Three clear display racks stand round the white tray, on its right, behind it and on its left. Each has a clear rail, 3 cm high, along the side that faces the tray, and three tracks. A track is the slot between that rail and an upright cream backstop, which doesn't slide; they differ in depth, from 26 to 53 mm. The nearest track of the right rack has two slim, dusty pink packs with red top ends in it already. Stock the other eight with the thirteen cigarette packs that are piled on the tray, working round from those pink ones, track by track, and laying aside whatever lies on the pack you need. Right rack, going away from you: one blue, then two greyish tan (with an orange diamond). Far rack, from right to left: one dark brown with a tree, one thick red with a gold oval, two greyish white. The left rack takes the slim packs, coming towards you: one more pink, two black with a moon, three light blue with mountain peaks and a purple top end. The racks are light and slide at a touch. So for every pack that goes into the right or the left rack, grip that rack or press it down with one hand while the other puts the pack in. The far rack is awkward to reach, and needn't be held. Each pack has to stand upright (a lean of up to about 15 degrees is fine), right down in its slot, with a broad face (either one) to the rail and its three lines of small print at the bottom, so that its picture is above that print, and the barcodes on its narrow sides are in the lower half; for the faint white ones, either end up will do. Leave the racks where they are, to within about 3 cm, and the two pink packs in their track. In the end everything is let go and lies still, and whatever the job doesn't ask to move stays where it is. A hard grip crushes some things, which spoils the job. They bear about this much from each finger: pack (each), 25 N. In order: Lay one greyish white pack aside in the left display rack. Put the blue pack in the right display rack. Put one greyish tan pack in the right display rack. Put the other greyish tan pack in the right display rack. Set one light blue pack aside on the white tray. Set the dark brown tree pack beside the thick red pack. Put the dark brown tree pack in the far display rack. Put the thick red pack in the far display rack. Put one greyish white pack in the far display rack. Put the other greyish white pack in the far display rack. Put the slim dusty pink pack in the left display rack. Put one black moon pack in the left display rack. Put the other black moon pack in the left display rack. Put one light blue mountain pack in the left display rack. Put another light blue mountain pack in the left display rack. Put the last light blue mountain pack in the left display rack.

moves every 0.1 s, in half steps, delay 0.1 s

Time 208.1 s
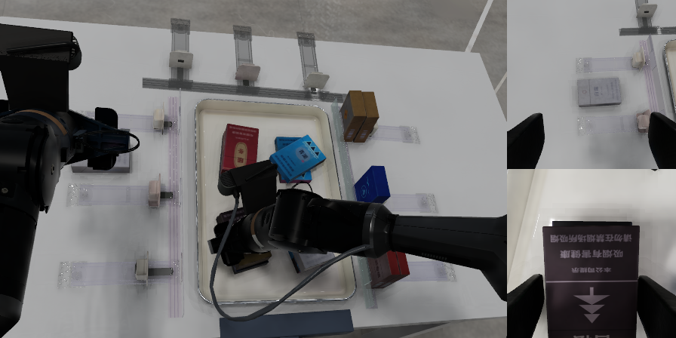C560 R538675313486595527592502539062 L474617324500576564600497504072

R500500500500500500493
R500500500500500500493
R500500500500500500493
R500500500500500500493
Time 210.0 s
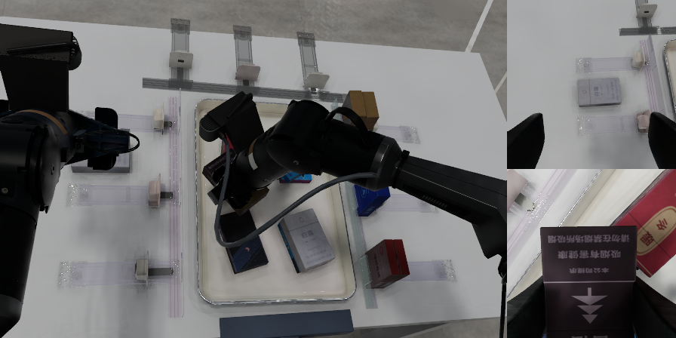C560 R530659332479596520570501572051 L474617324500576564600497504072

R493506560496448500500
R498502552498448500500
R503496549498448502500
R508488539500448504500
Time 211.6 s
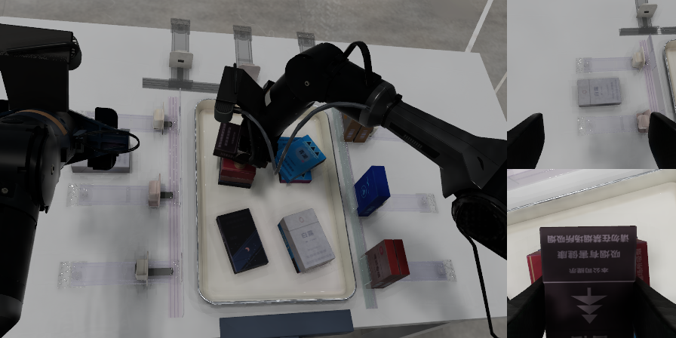C560 R533665351472596502514502599051 L474617324500576564600497504072

R494498497
R494496497
R494494497
R492494497
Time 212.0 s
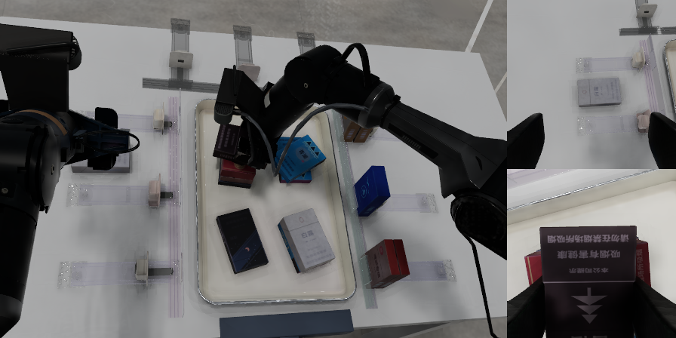C560 R533666351472596502514502599051 L474617324500576564600497504072

R494494497
R496494500
R496494500
R498496500
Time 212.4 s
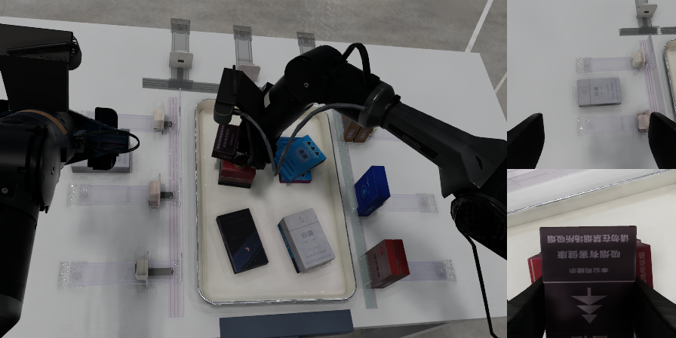C560 R532666351471596502514503599051 L474617324500576564600497504072

R498496500
R498496502
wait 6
R500498500500500500527
R500498500500500500527
R500500500500500500516
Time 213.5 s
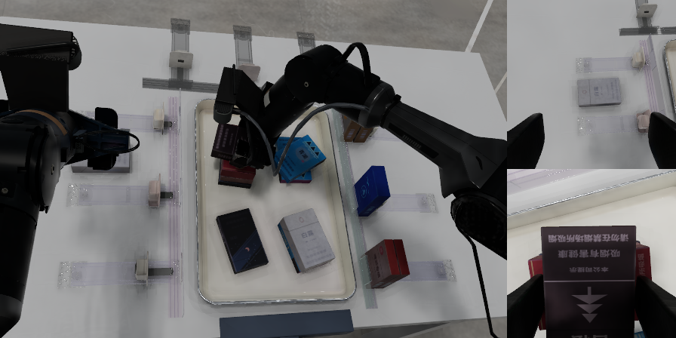C560 R532665351470595502514502599068 L474617324500576564600497504072

R500500498
hold
hold
hold
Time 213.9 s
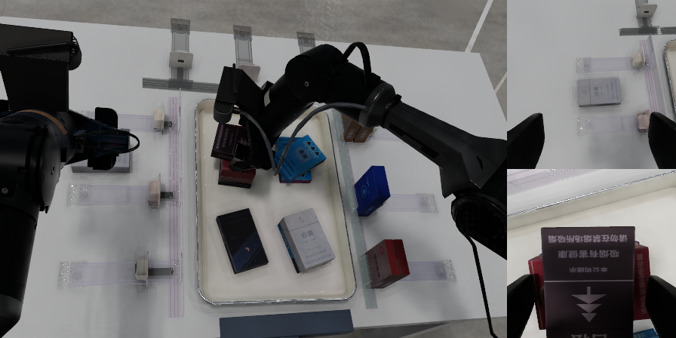C560 R532665351470595502514502599077 L474617324500576564600497504072

R504486498496506502500
R506470499493512505500
R504460498487524511500
R504458500482534514500
R502464500480540516500
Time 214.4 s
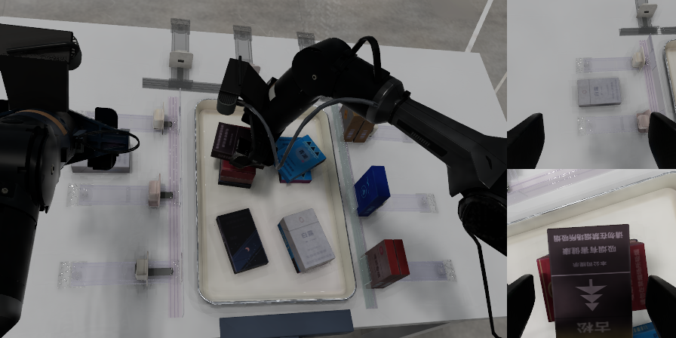C560 R532661351467594501521506598077 L474617324500576564600497504072

R500470500476542515500
R500474498474542515500
R500478496474544515500
R500480496474544515500
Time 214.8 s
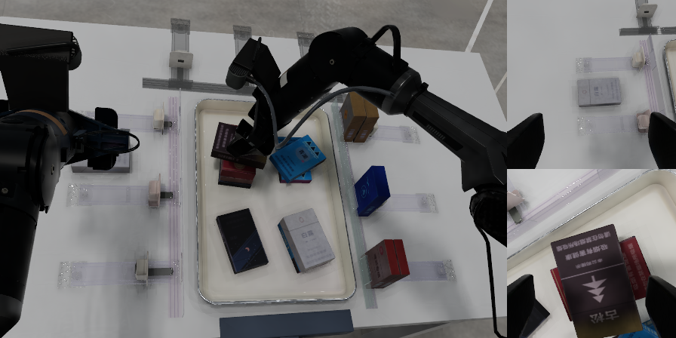C560 R532656351459591499541519589077 L474617324500576564600497504072

R500484496472542515500
R500488498472542515500
R502490500472542515500
R502490500472544513500
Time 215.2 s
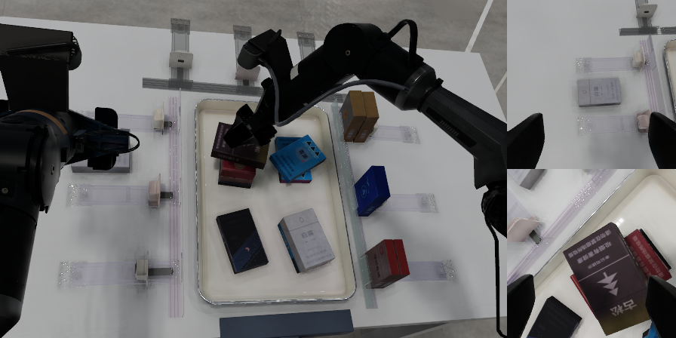C560 R532653349451587497558535573077 L474617324500576564600497504072

R502490500472544513500
R502492498470542513500
R504492498470542513500
R504494498470542513500
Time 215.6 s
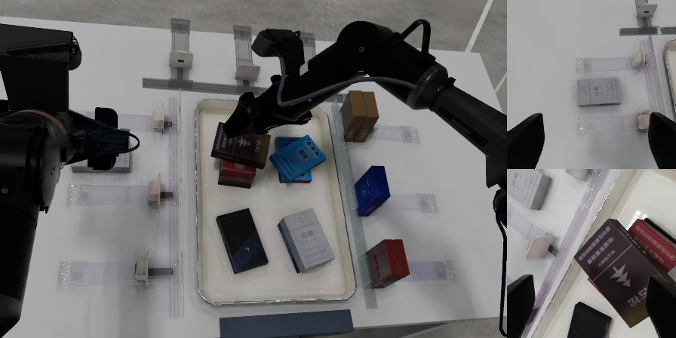C560 R533651348445583497570549552077 L474617324500576564600497504072

R504496498471542511500
R506496499469542511500
R506498499469542511500
R508498499469542511500
